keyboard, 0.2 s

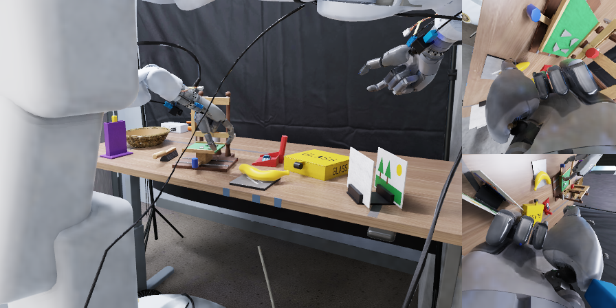R 347 24 908, -82 41 38, -56 -68 -47, 51, tips -50 -136 237, -49 -196 237, -20 -146 137, 1 -147 132, 19 -153 122. L -36 229 1096, 12 99 8, 62 -13 77, 57, tips -41 137 235, -40 204 236, -8 146 136, 12 148 131, 31 154 121. Camera 336, 0 23 97, 100 -1 0

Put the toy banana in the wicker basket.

R> x1 L> d18 f6 s11 k1 e1 z3
